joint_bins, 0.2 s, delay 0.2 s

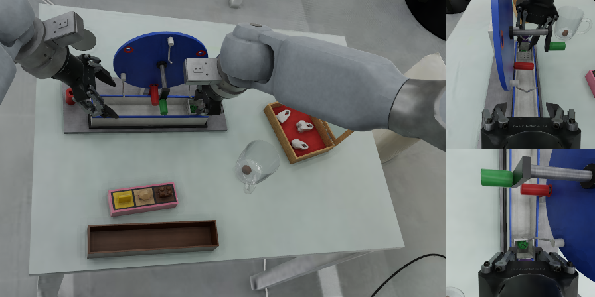R joints 27 82 -104 59 50 -30 -37, 646 -79 50, 25 2 -97, 97 5 25, 27. L joints 0 -62 47 -40 -27 3 69, 638 97 72, 3 -65 -76, -100 -4 -1, 72. Camera 161 195 880, 40 -33 -86, -13 -94 31

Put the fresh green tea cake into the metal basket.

132 126 128 132 128 127 125 63 128 128 128 128 128 128 128 180
